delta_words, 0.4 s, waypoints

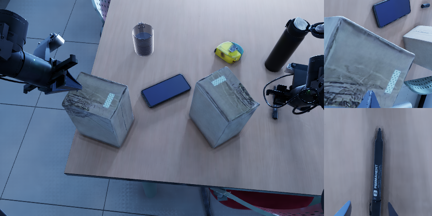R 399 687 384, 0 92 39, 98 8 -20, 36. L -201 513 324, 55 82 18, 82 -56 6, 0. Camera 758, 1 89 46, 100 -1 0

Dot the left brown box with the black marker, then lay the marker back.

R right 6 down 25 away 10 tipaway 0 close 1 L right 0 tipaway 0
